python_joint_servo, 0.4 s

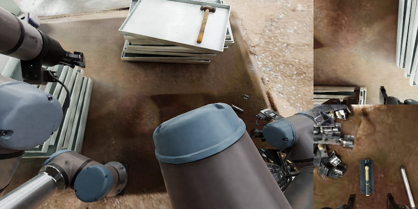R joints 20 -110 142 -122 -90 -61, 223 -463 86, 0 1 -100, 15 99 1, 48. L joints 72 -126 113 -102 -80 -16, 375 306 401, 45 3 -89, -2 100 3, 31. Camera 75 0 750, 41 5 -91, 6 -100 -3
right.servo_j([0.347, -1.914, 2.481, -2.127, -1.575, -1.059])
right.gripper.move(0.048)
left.servo_j([1.263, -2.195, 1.971, -1.784, -1.404, -0.271])
left.gripper.move(0.031)

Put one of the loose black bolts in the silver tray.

right.servo_j([0.316, -1.914, 2.509, -2.157, -1.576, -1.090])
left.gripper.move(0.032)
